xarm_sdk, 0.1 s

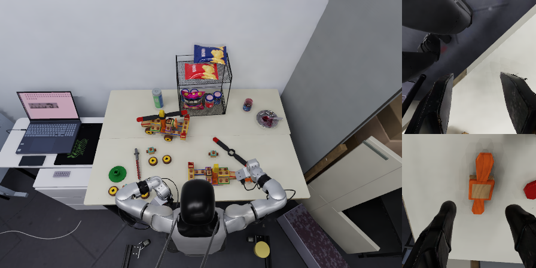R 261 -293 70, 6 -23 -97, 97 24 0, 45. L 139 161 36, 0 0 -100, 70 71 0, 44. Camera -157 8 1169, 53 -2 -85, -1 -100 2
right.set_servo_cartesian([261.4, -293.0, 70.4, -180.0, 13.6, 103.6])
right.set_gripper_position(459)
left.set_servo_cartesian([138.6, 161.0, 36.3, 179.9, -0.3, 135.4])
left.set_gripper_position(452)

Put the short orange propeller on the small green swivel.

right.set_servo_cartesian([265.5, -295.5, 63.6, -179.9, 14.6, 102.7])
right.set_gripper_position(469)
left.set_servo_cartesian([138.6, 160.8, 36.3, 180.0, -0.3, 135.4])
left.set_gripper_position(464)
